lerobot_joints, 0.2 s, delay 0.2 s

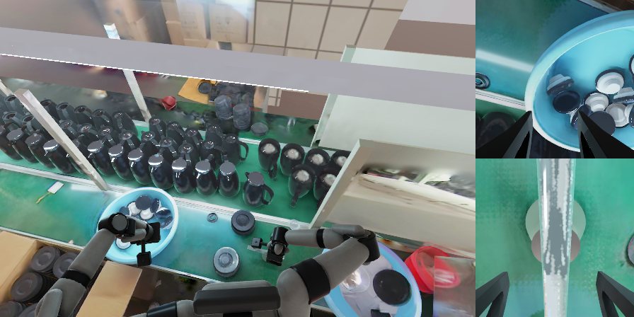R joints -67 58 -102 -122 48 55 -1, 232 -180 56, -1 -1 -100, 94 -35 -1, 69. L joints -97 94 -91 -116 -52 -60 -35, 272 318 273, 18 1 -98, -8 100 0, 35. Camera -65 -4 1173, 62 -3 -79, -6 -100 -1
{"right_j1.pos": -66.8, "right_j2.pos": 57.7, "right_j3.pos": -101.9, "right_j4.pos": -122.2, "right_j5.pos": 48.3, "right_j6.pos": 54.7, "right_j7.pos": -0.6, "right_grip.pos": 76, "left_j1.pos": -96.6, "left_j2.pos": 94.2, "left_j3.pos": -90.7, "left_j4.pos": -116.4, "left_j5.pos": -51.7, "left_j6.pos": -60.4, "left_j7.pos": -35.2, "left_grip.pos": 39}

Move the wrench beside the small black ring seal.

{"right_j1.pos": -66.5, "right_j2.pos": 57.4, "right_j3.pos": -101.9, "right_j4.pos": -121.8, "right_j5.pos": 47.8, "right_j6.pos": 54.6, "right_j7.pos": -0.4, "right_grip.pos": 78, "left_j1.pos": -96.6, "left_j2.pos": 94.2, "left_j3.pos": -90.7, "left_j4.pos": -116.4, "left_j5.pos": -51.7, "left_j6.pos": -60.4, "left_j7.pos": -35.2, "left_grip.pos": 40}
